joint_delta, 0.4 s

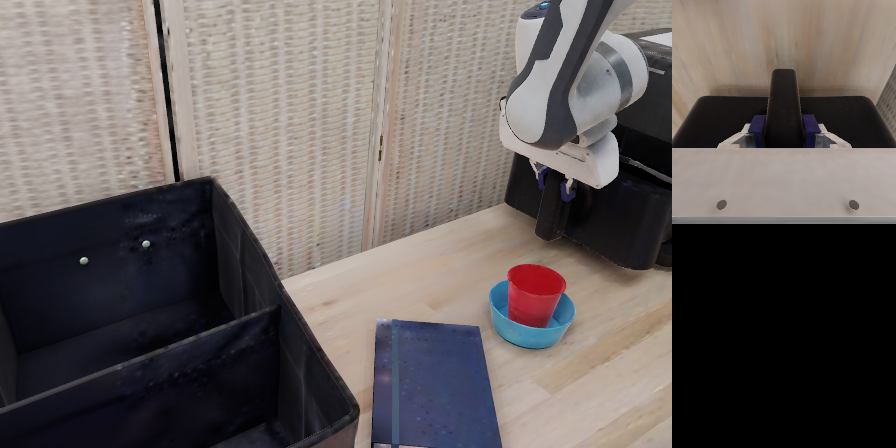R joints 10 17 -37 -139 -20 158 130, 449 -260 130, -1 -33 -94, 100 -2 -1, 33. Camera -88 508 551, 73 -47 -50, -54 -84 2

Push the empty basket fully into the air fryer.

R454521515533532503446467
